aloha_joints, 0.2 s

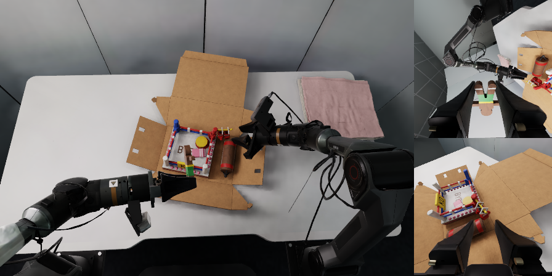R joints 4 111 -48 -93 -40 54, 362 -136 82, 33 68 -66, 84 -53 -12, 43. L joints -26 74 -23 68 -62 73, 165 19 272, 14 -98 -13, 37 17 -91, 41. Camera 6 3 859, 41 -5 -91, -4 -100 3
[-0.458, 1.289, -0.398, 1.191, -1.084, 1.273, 0.41, 0.072, 1.936, -0.839, -1.632, -0.700, 0.949, 0.44]

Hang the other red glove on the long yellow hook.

[-0.458, 1.289, -0.398, 1.191, -1.084, 1.273, 0.27, 0.071, 1.929, -0.830, -1.630, -0.703, 0.948, 0.44]
